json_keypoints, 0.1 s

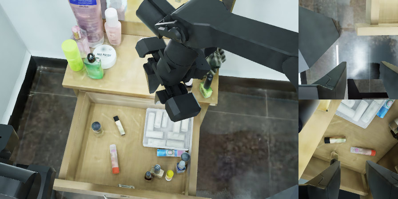R 228 -31 67, -15 27 -95, -85 -52 -1, 25. L 2 201 100, 14 1 -99, 1 -100 -1, 32. Camera -75 -60 684, 43 6 -90, 14 -99 0
{"right": {"points": [246.8, -63.7, 181.0, 247.4, -19.3, 67.4, 209.4, -42.5, 66.8]}, "left": {"points": [-14.7, 199.3, 219.1, 1.9, 174.8, 99.9, 1.7, 227.0, 100.6]}}

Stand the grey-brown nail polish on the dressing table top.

{"right": {"points": [201.1, -59.9, 143.3, 202.7, -15.4, 29.6, 163.9, -39.1, 28.9]}, "left": {"points": [-14.6, 199.0, 219.1, 1.9, 174.2, 99.8, 1.7, 227.3, 100.6]}}
